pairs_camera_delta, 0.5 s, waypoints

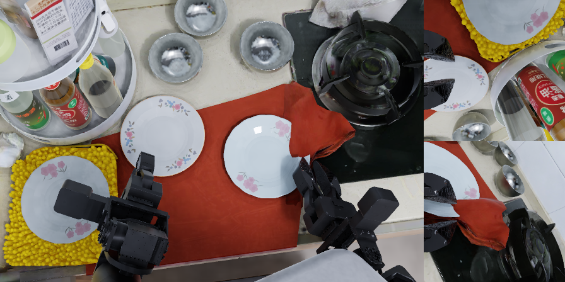R 192 46 1037, -14 -66 74, 90 23 38, 27. L -137 46 1006, -11 -42 90, 40 -85 -35, 26. Camera 1044, 0 -27 -96

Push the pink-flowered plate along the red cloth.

R: position x=-22 y=+3 z=+9 rotation rx=-0.1 ry=+0.2 rz=+0.1 grip=-1 | L: position x=+2 y=+0 z=+0 rotation rx=+0.0 ry=+0.0 rz=+0.4 grip=-1
